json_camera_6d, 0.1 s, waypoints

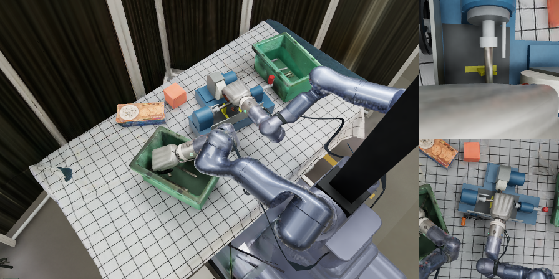R 84 -144 1230, -27 40 87, -47 -85 24, 29, tips -13 94 119, -28 118 143, -27 72 89, -41 85 76, -54 84 63. L -155 78 1152, 5 12 99, -100 7 4, 26, tips 1 99 113, 18 123 136, 22 85 85, 38 88 75, 62 88 84. Camera 1081, 0 -53 -85
{"right": {"position": [0.084, -0.144, 1.230], "rotation": [-0.840, 0.346, -0.419, -0.471, -0.848, 0.244], "gripper": 0.029, "thumb": [-0.013, 0.094, 0.119], "index": [-0.028, 0.118, 0.143], "middle": [-0.027, 0.072, 0.089], "ring": [-0.041, 0.085, 0.076], "little": [-0.054, 0.084, 0.063]}, "left": {"position": [-0.155, 0.078, 1.152], "rotation": [0.064, 0.991, -0.122, -0.997, 0.069, 0.042], "gripper": 0.026, "thumb": [0.001, 0.099, 0.113], "index": [0.018, 0.123, 0.136], "middle": [0.022, 0.085, 0.085], "ring": [0.038, 0.088, 0.075], "little": [0.062, 0.088, 0.084]}}

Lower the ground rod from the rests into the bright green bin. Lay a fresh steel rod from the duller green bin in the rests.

{"right": {"position": [0.085, -0.145, 1.230], "rotation": [-0.840, 0.345, -0.418, -0.470, -0.848, 0.245], "gripper": 0.026, "thumb": [-0.013, 0.093, 0.120], "index": [-0.028, 0.118, 0.143], "middle": [-0.027, 0.072, 0.089], "ring": [-0.041, 0.085, 0.076], "little": [-0.054, 0.084, 0.063]}, "left": {"position": [-0.159, 0.093, 1.174], "rotation": [0.063, 0.991, -0.120, -0.997, 0.068, 0.036], "gripper": 0.023, "thumb": [0.001, 0.098, 0.114], "index": [0.018, 0.124, 0.136], "middle": [0.022, 0.085, 0.085], "ring": [0.038, 0.088, 0.075], "little": [0.062, 0.088, 0.084]}}
